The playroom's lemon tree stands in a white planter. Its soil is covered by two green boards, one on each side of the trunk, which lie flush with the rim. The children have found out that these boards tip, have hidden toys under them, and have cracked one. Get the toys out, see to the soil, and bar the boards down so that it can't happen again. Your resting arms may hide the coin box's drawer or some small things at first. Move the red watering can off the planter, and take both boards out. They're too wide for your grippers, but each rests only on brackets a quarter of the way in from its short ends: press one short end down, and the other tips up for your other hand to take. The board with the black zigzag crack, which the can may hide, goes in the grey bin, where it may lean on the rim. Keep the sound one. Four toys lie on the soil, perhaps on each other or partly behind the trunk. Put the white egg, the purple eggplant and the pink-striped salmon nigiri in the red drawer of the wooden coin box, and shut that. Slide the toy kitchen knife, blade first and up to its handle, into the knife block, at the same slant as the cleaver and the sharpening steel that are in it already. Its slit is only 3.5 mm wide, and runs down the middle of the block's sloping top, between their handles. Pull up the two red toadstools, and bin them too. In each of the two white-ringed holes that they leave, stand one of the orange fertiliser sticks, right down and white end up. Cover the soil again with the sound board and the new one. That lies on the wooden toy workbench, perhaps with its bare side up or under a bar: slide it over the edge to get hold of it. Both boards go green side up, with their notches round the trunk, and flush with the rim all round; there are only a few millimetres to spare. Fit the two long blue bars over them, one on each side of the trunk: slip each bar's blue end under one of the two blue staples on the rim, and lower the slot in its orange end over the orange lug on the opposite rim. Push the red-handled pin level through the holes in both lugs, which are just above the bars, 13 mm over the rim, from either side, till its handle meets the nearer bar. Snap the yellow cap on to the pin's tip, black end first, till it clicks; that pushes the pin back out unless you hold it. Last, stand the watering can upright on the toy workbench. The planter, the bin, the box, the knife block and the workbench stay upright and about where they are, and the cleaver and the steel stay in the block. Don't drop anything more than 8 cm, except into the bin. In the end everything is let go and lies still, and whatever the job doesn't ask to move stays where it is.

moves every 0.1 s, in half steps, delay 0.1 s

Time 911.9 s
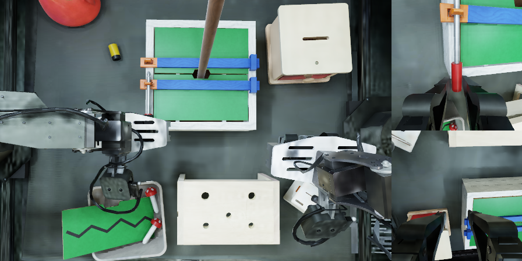C588 R544624248491598518600509497030 L478648255523597499597477501015

L500500521
L500500518
L500500516
L500500513
L501500511
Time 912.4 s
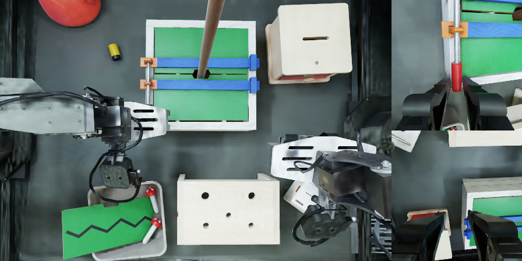C588 R544624248491598518600509497030 L478648259523597499597477501015

L501500511
L501500514
L501500514
L501502514
L502500510
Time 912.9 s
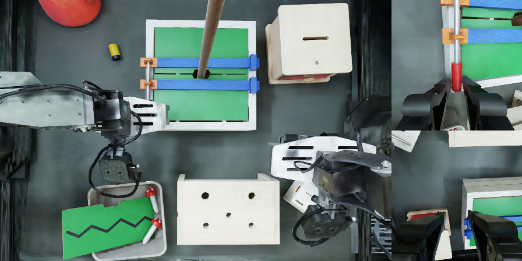C588 R544624248491598518600509497030 L478648261523597499597477501015

L502500507
L502500507
L502500507
L502500504
L502500504
L502500504
L502502504
L502500504
L502502504
L502500504
L502502504
L502500504
L502500504
L502502513
L502502520
L502502525
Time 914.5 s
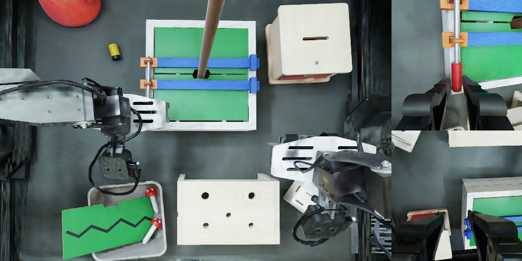C588 R544624248491598518600509497030 L478648262523597499597477500015

L503502524
L502504523
L501502517
L501502517
L501502514
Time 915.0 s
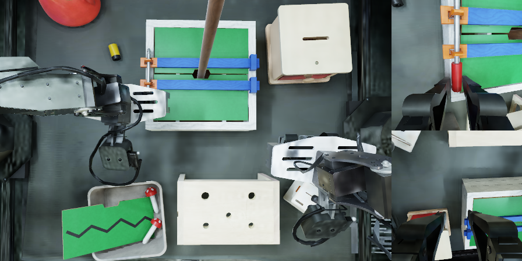C588 R544624248491598518600509497030 L478648266523597499597477501015

L501502514
L501502514
L503502515
L501504517
L501504517
